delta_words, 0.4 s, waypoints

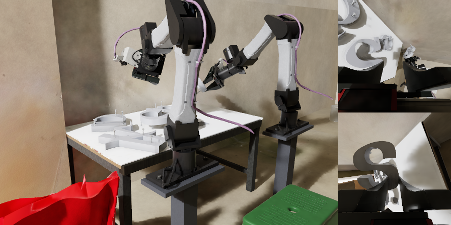R 169 267 1458, -80 49 36, 58 79 20, 32. L -52 173 1176, -17 49 86, 23 -82 51, 59. Camera 378, 0 26 96, 100 0 0

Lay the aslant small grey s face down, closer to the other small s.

R left 19 up 27 near 26 tipnear 8 tipleft 13 close 32 L right 30 up 19 away 51 tipaway 9 cw 6 tipright 6 close 1
